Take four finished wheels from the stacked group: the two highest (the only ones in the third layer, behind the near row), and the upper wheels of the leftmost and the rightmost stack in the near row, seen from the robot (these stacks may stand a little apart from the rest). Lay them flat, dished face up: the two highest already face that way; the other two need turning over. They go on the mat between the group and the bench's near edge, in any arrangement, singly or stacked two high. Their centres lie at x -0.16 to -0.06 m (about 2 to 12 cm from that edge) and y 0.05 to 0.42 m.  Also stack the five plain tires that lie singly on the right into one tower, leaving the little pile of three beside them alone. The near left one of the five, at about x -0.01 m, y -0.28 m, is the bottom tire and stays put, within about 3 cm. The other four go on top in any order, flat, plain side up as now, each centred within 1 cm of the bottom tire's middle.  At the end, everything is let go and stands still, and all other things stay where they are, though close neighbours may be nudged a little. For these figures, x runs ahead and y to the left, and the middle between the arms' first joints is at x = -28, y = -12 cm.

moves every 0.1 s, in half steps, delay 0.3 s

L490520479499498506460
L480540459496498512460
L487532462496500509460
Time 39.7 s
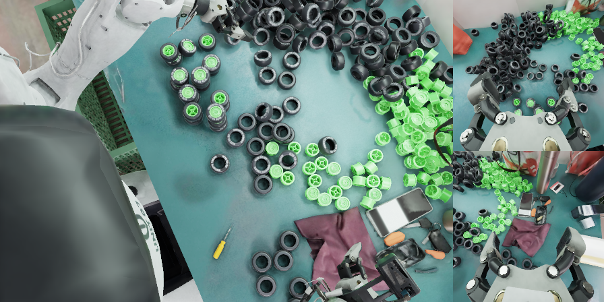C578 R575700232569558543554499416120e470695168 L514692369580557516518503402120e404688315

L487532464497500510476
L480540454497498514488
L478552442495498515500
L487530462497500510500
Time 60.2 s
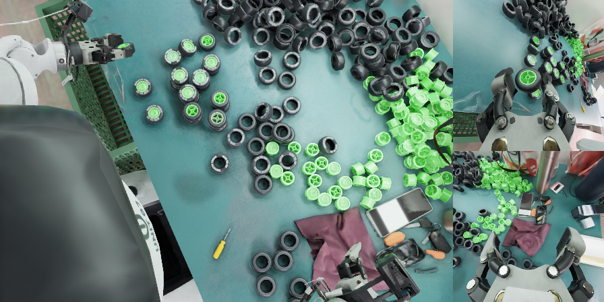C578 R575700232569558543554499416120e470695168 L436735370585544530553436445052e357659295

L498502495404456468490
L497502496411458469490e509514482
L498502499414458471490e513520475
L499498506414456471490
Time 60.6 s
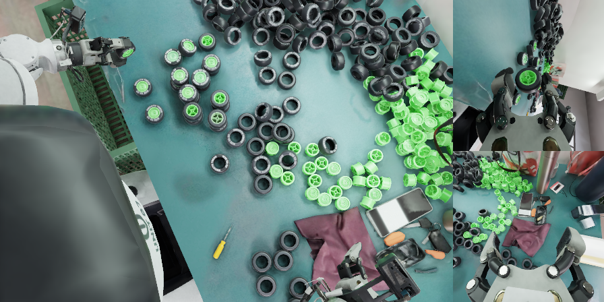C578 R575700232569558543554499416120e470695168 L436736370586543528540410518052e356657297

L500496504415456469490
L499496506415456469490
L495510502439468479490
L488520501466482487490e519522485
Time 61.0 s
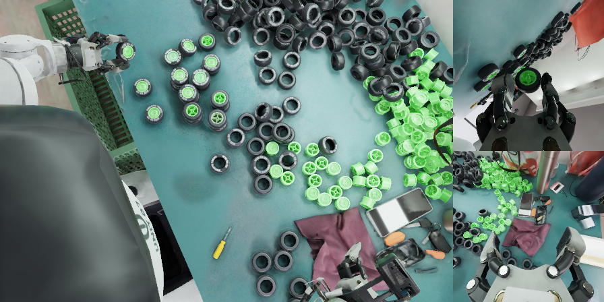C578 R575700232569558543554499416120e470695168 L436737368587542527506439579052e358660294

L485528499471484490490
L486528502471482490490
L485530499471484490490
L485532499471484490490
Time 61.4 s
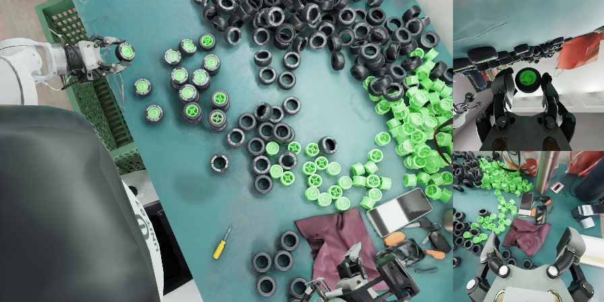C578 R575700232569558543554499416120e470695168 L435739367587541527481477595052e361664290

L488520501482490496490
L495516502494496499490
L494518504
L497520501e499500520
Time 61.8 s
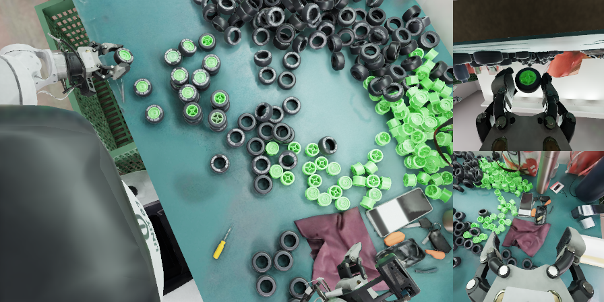C578 R575700232569558543554499416120e470695168 L433745366587541528470497595052e363667290

L497518501e497498519
L496516498
L496514498
L498512499
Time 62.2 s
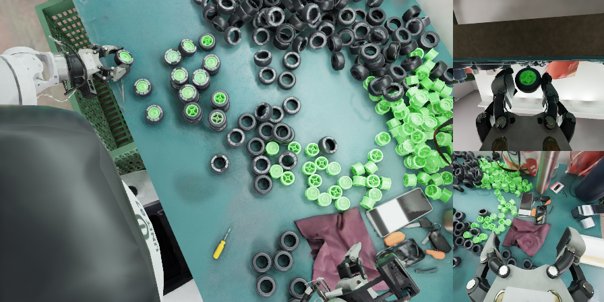C578 R575700232569558543554499416120e470695168 L432749367587540529469499595052e364668291

L497510501
L499508502498500499516
L499504502498500499516
L500502500500500500513
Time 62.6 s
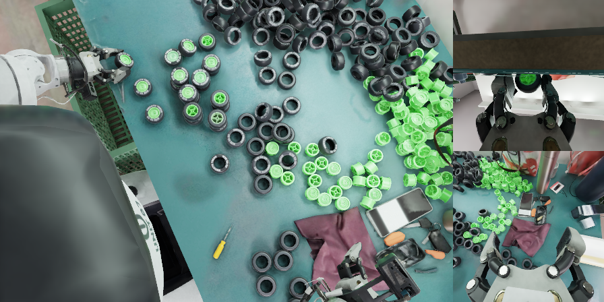C578 R575700232569558543554499416120e470695168 L431751366587541528469499595052e364669293

hold
hold
hold
L503468499504502500500
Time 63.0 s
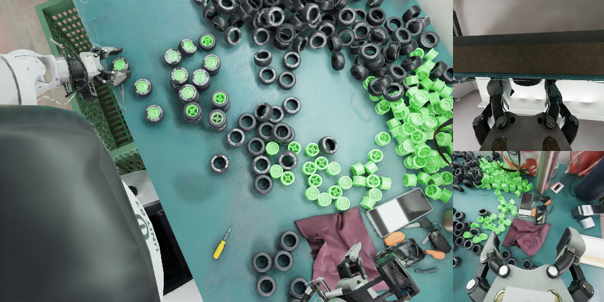C578 R575700232569558543554499416120e470695168 L431752366587541528469500595067e365669293

L504438496508504502500
L507436495519508507500
L513450488527512509500
L516458486529514510500
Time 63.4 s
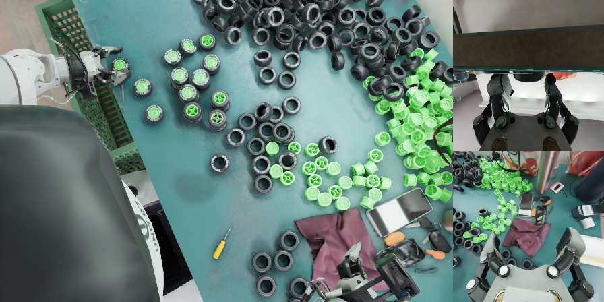C578 R575700232569558543554499416120e470695168 L432748366587540528470498595067e364668292

L514458485529514510500
L509474491555528519493
L502490496584542529493
L499498497591546532500
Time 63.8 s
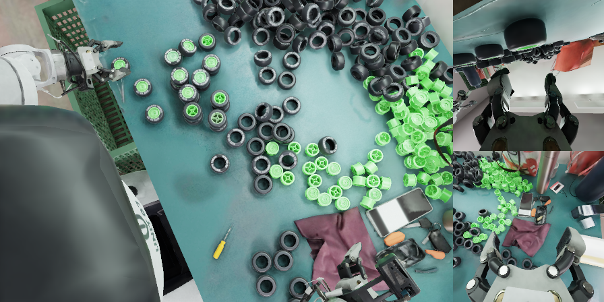C578 R575700232569558543554499416120e470695168 L435739364587541528479478595067e360662288

L500500496591546532500
L500500496589546531500e497496505
L501500498589546531500e500500500
L499498506591544532500
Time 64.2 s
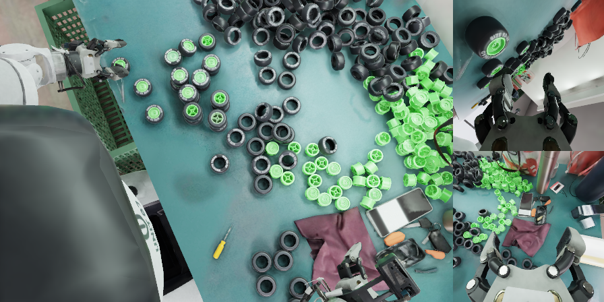C578 R575700232569558543554499416120e470695168 L436736364586542528515426566060e357659289

L499496506592544530500
L500494504592544530500
L497496505592544530500
L521496486565524521500
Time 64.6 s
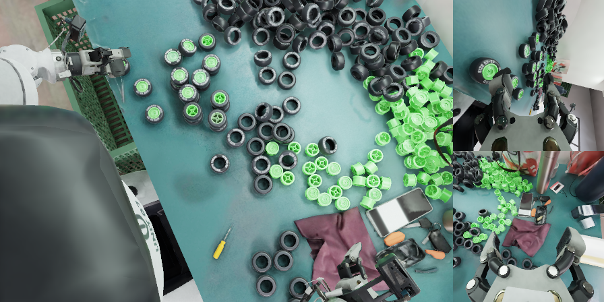C578 R575700232569558543554499416120e470695168 L436736363585545527548412495060e357658290

L542500465539506515500e529522429
L544500462521500506500
L546498462520498505500
L548504457526498511500
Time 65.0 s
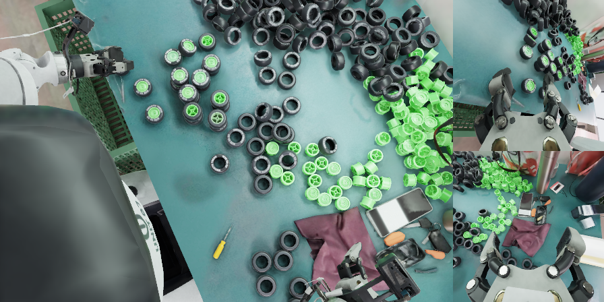C578 R575700232569558543554499416120e470695168 L437737362583546530555440442060e358660286

L546500458521500506500
L545500460521500506500
L546504456526500511500
L546502456519500507500
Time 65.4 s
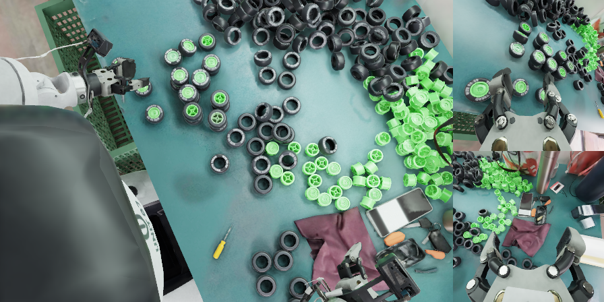C578 R575700232569558543554499416120e470695168 L447738352579547539559458431060e365663272

L546502458521500508500
L547504454526500511500e507498486
L546502456519500507500e498498499
L540504455518502509500
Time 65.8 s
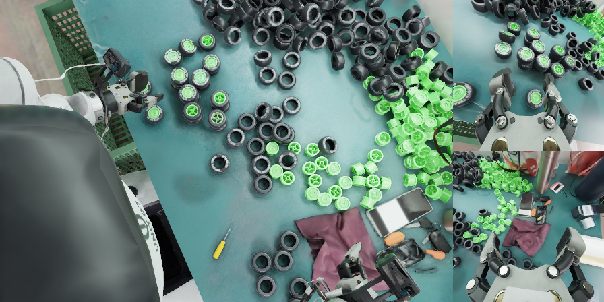C578 R575700232569558543554499416120e470695168 L454739344577546545561472425060e369663265

L537504462520502510500
L536504464515500505500e502506505
L527504473512500504500e495508515
L517504479507502504500
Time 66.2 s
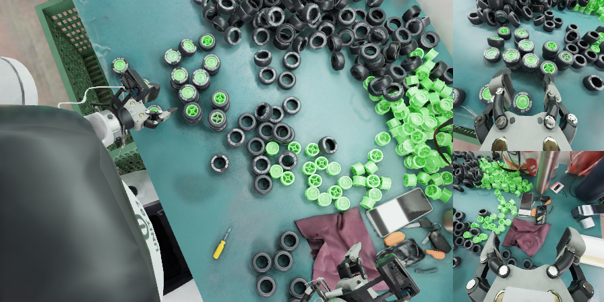C578 R575700232569558543554499416120e470695168 L464740335573543554562493422060e371663262

L513502487507502504500
L513502487507500504500e496506513
L513502487505500503500e494506517
L512502486506502501500
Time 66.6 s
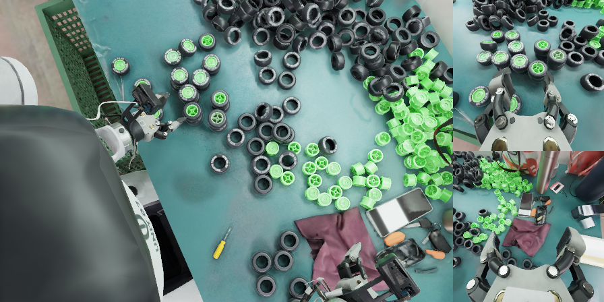C578 R575700232569558543554499416120e470695168 L468741330571541557562502421060e371665263

L510502489506500501500
L509504491505500503500
L509502491e497506514
L505502494504500502500e493506519
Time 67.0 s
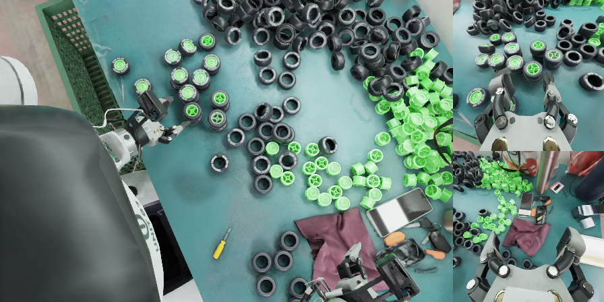C578 R575700232569558543554499416120e470695168 L471741328571540558561506421060e371666265

L504502496
hold
hold
hold
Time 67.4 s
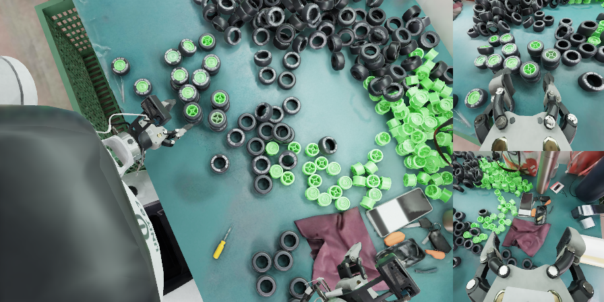C578 R575700232569558543554499416120e470695168 L472741326570539560561510422060e371667266

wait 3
L507512504
L513520506
L513520509
L508516511
L508512511
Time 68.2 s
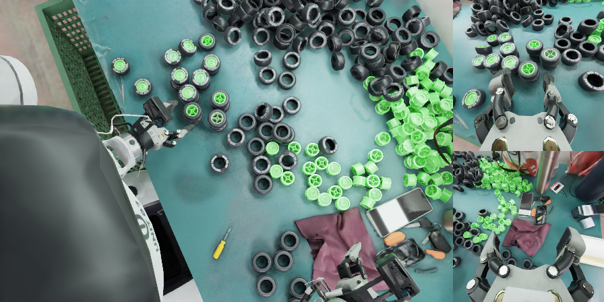C578 R575700232569558543554499416120e470695168 L473743326570539559561510421060e372668267

L508508511e503512517
L508506511e502512519
L511508505
L511508505
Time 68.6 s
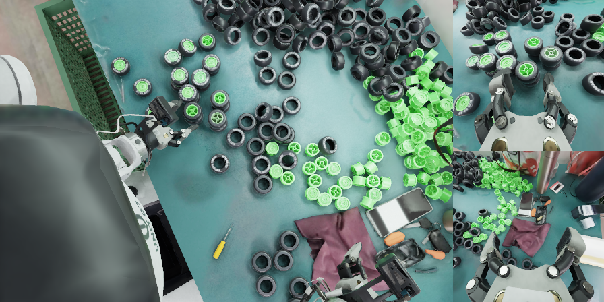C578 R575700232569558543554499416120e470695168 L476746328570539560561510421060e374671268

L505504503
L501502503498498499460
L501502503498498499460
L501500503500500500460
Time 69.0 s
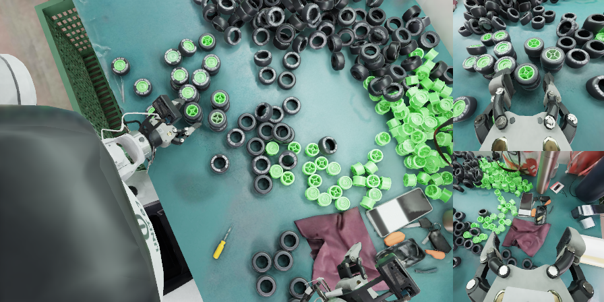C578 R575700232569558543554499416120e470695168 L477748329570539560561510421060e375673271

L499500502500500500460
L497500501500500500460
hold
L491476496
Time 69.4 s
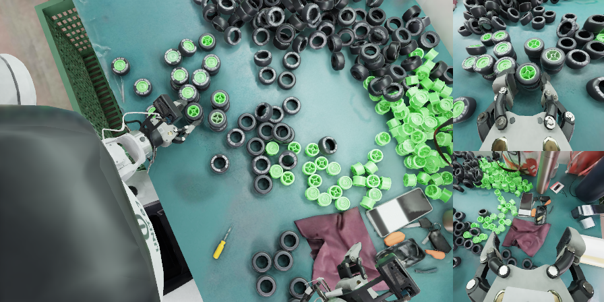C578 R575700232569558543554499416120e470695168 L478748329570539560561510422047e376673271

L486450488496500498490
L475452474486504493490
L465466462475510487490
L460478460471510486490
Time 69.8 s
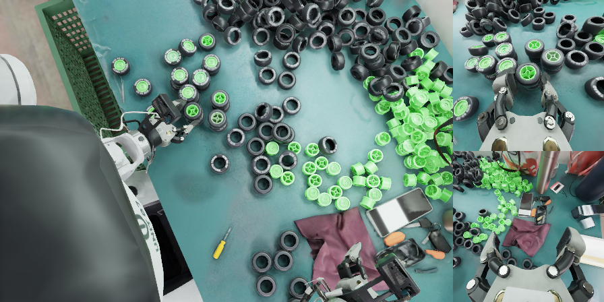C578 R575700232569558543554499416120e470695168 L477746329570539560561510422047e375672270

L459482466473510487490
L460484464473510487490
L459486466473510487490
L462488468475508487490
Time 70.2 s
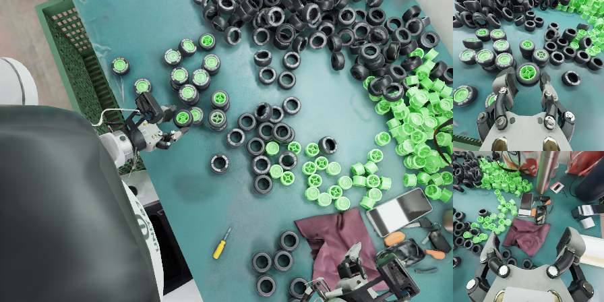C578 R575700232569558543554499416120e470695168 L471739321577542547556489418047e365662270

L465488471477508488490
L479492485450486479490
L489496499420466471490
L498496504413460468490
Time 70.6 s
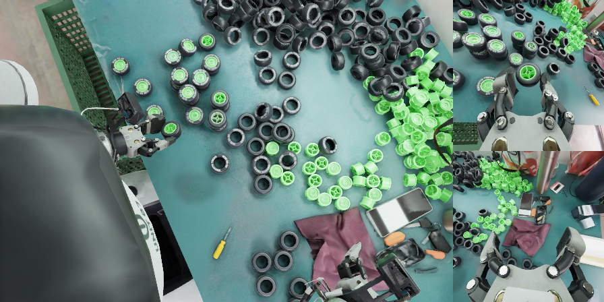C578 R575700232569558543554499416120e470695168 L464736313585542533548467419047e359655272

L497498505415460469490
L498500504412460470490
L499500502412460470490
L501498503415460469490
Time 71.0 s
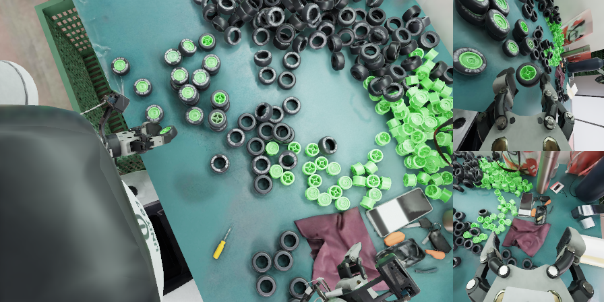C578 R575700232569558543554499416120e470695168 L462736312586541529550421463047e358653271

L499500502414460471490
L500498500412462470490
L501498498413462468490e512500477
L499498502413460468490e516500468
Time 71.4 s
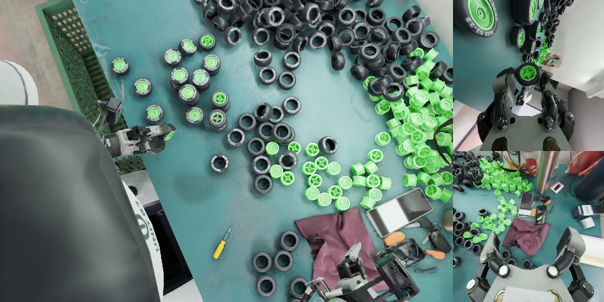C578 R575700232569558543554499416120e470695168 L462736312587540528533409526047e359653270

L497500505412458470490
L493510505438470480490
L490518502466482487490
L487524500471486490490
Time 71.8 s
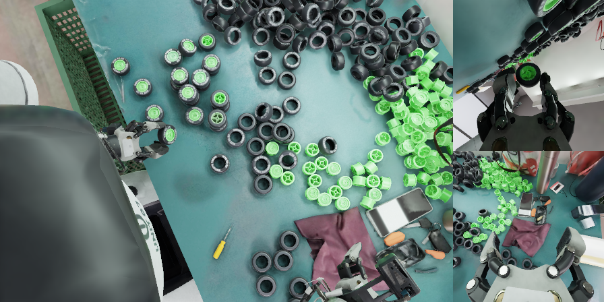C578 R575700232569558543554499416120e470695168 L462736311588538527494452588047e361653267

L485526499471486490490
L485528499471486490490
L485530499470486492490
L488528501482490496490
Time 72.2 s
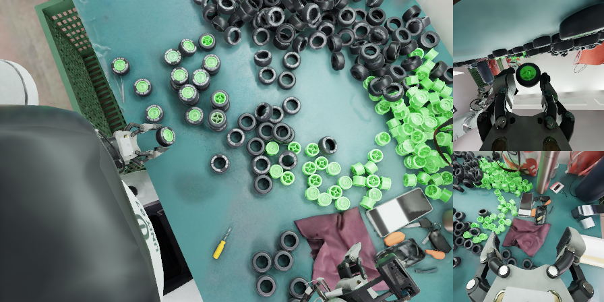C578 R575700232569558543554499416120e470695168 L460740310589537528477482596047e363654264

L494524504495496497490
L496520503
L496518503
L496516504
